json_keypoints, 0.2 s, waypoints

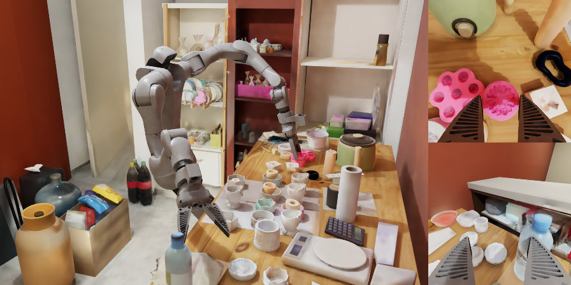R 178 -737 203, 52 -73 -44, -81 -58 0, 119. L 325 341 61, 34 -3 -94, -8 -100 0, 77. Base. Camera 478 -1609 821, -28 90 -34, 95 30 0
{"right": {"points": [114.7, -649.3, 255.1, 234.0, -696.5, 202.6, 121.3, -777.4, 202.4]}, "left": {"points": [284.6, 344.8, 173.6, 321.3, 292.7, 60.9, 329.2, 389.4, 60.6]}, "base": [0.0, 0.0, 0.000]}

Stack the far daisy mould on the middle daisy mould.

{"right": {"points": [114.5, -649.1, 255.1, 233.7, -696.3, 202.5, 121.0, -777.1, 202.4]}, "left": {"points": [286.0, 345.4, 174.0, 322.0, 286.5, 61.5, 331.1, 396.6, 60.9]}, "base": [-0.2, 0.2, 0.000]}
